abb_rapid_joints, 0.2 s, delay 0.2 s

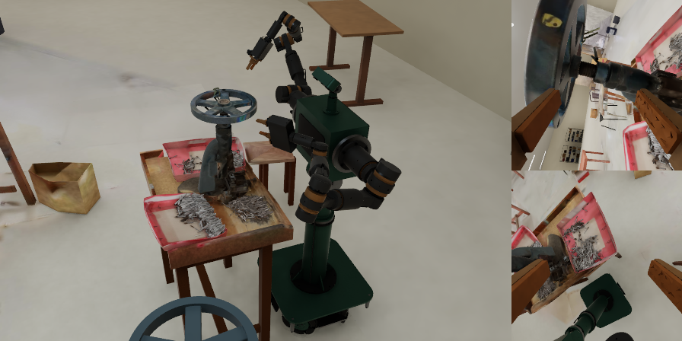R joints 98 30 143 115 123 -97 -94, 183 -491 426, 58 -1 -81, -51 -78 -36, 72. L joints -26 72 6 -139 -12 60 -32, 311 -4 372, 53 -85 -5, -24 -9 -97, 55. Camera 872 1473 1243, -28 -78 -56, -94 34 0
T_ROB_R: MoveAbsJ [98.4,30.2,143.0,114.9,123.1,-97.2,-94.4], vmax, fine, tool0;
T_ROB_R: g_MoveTo 71.9;
T_ROB_L: MoveAbsJ [-25.8,72.4,5.7,-139.0,-12.5,59.8,-32.0], vmax, fine, tool0;
T_ROB_L: g_MoveTo 54.6;

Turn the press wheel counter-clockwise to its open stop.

T_ROB_L: MoveAbsJ [-27.1,68.0,0.6,-139.9,-14.7,55.1,-18.6], vmax, fine, tool0;
T_ROB_L: g_MoveTo 54.4;
